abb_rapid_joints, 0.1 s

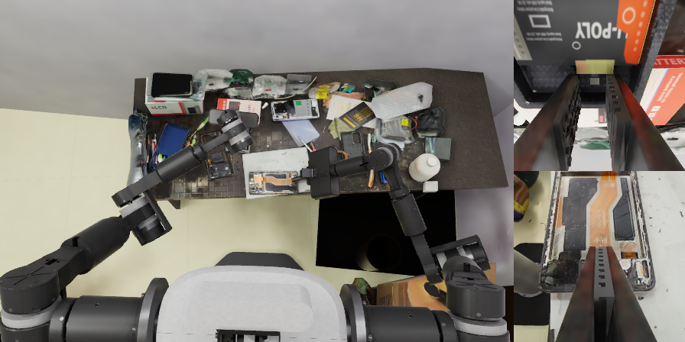R joints -76 70 69 -101 66 86 -63, 413 -117 38, -2 71 -71, 100 4 1, 0. L joints -121 -102 148 -77 -1 89 126, 615 78 40, 40 -3 -92, 8 100 0, 15. Camera 60 -14 1280, 29 2 -96, 3 -100 -1
T_ROB_R: MoveAbsJ [-75.9,69.9,68.6,-100.9,65.5,85.9,-63.0], vmax, fine, tool0;
T_ROB_R: g_MoveTo 0.0;
T_ROB_L: MoveAbsJ [-120.5,-101.7,147.6,-77.3,-0.9,89.4,125.8], vmax, fine, tool0;
T_ROB_L: g_MoveTo 15.4;

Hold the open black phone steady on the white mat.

T_ROB_R: MoveAbsJ [-75.3,69.1,67.4,-100.6,66.2,84.7,-62.6], vmax, fine, tool0;
T_ROB_L: MoveAbsJ [-120.4,-101.6,147.6,-77.1,-0.8,89.3,125.7], vmax, fine, tool0;
T_ROB_L: g_MoveTo 15.7;
